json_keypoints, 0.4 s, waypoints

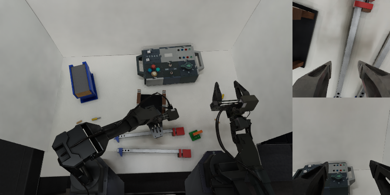R 291 -283 381, 100 5 0, 5 -100 -4, 67. L 211 -11 116, 5 -9 -99, -98 -22 -4, 41. Camera -20 32 1017, 39 -1 -92, -4 -100 -1
{"right": {"points": [171.4, -289.1, 381.2, 289.1, -239.7, 382.2, 293.4, -326.7, 379.0]}, "left": {"points": [204.8, -1.2, 235.3, 181.4, -18.1, 114.8, 241.2, -4.8, 117.0]}}

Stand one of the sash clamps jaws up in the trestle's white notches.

{"right": {"points": [171.5, -289.1, 381.1, 289.2, -239.7, 382.1, 293.5, -326.7, 378.9]}, "left": {"points": [201.9, -39.5, 223.8, 174.2, -47.1, 103.5, 234.1, -39.3, 104.3]}}
